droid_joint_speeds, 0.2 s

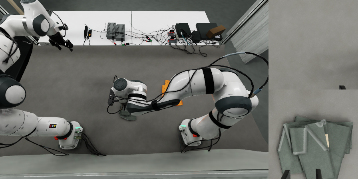R joints 27 18 49 -111 -16 121 2, 167 47 234, -1 -1 -100, 99 -12 -1, 34. L joints -1 1 -1 -105 2 107 6, 577 512 377, 3 1 -100, -14 -99 -2, 88. Camera -63 -5 1060, 39 -2 -92, -2 -100 2

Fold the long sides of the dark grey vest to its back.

[0.16, 0.37, -0.20, -0.16, -0.39, 0.42, 0.23, 0.61, 0.00, 0.00, 0.00, 0.00, 0.00, 0.00, 0.00, 0.01]
